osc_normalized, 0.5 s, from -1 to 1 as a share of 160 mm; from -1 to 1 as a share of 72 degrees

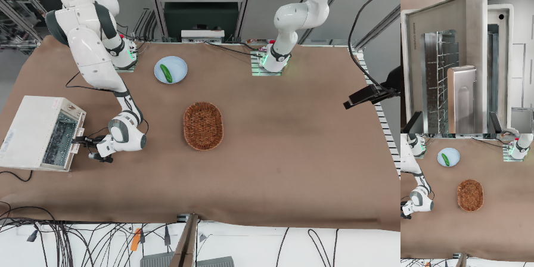R 634 -69 143, -2 -99 -15, -3 -15 99, 67. Camera 843 543 923, -32 -1 -95, 0 100 0

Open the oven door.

[-0.008, -0.090, 0.055, 0.293, -0.013, 0.000, -1.00]
